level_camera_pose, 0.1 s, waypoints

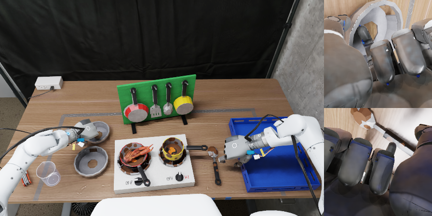R 296 946 518, 10 98 19, 94 -2 -35, 35, tips -64 -141 233, -61 -186 234, -30 -144 134, -9 -147 130, 10 -154 122. L -351 982 658, -37 86 35, 56 -9 82, 16, tips -58 155 222, -57 178 222, -30 153 127, -9 155 124, 10 161 115. Camera 1013, 0 75 66, 100 0 0
R574737379510598519594498465035t500500500i500500500m500500500r500500500l500500500 L412745414463586535556491582016t500500500i500500500m500500500r500500500l500500500

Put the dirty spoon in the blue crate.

R565741379509598519594498466034 L412746414463586535556491582018t500501500
